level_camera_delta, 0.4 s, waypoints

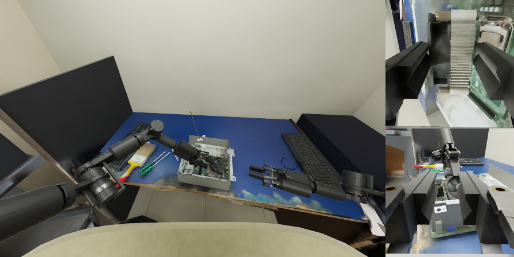R 270 526 339, -92 8 38, 38 0 92, 21. L 87 602 432, 84 53 -13, -53 85 7, 43. Base. Camera 697, 0 63 78, 100 0 0

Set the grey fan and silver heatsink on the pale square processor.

R500502500500500500502 L503509498501501502472 B500500500
